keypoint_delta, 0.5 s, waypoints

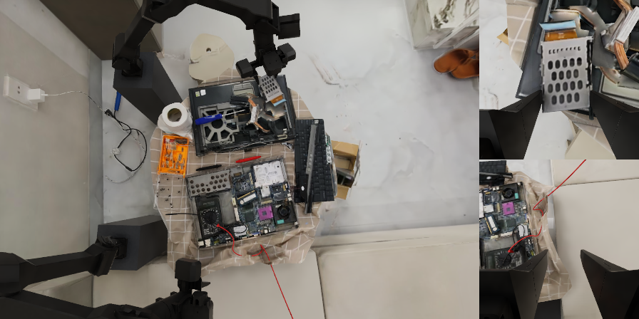R -85 663 -233, 50 86 -1, -2 1 -100, 41. L 94 805 409, 16 91 -38, -93 1 -37, 55. Camera 849, 0 99 15, 100 0 0

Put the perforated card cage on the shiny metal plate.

R500500500500500504500500496 L483480407558497514476499495
